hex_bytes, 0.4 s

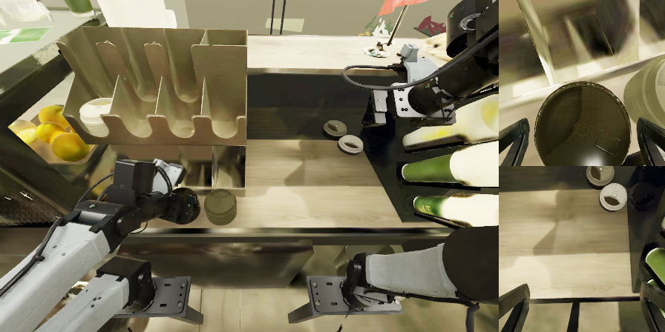R 308 266 358, 0 88 47, 100 0 0, 98. L -186 495 297, 20 76 62, 95 0 -30, 97. Camera 568, 2 76 65, 100 -2 0

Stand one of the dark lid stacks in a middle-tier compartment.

8008008008008008000008027FF8067F77F97FF109
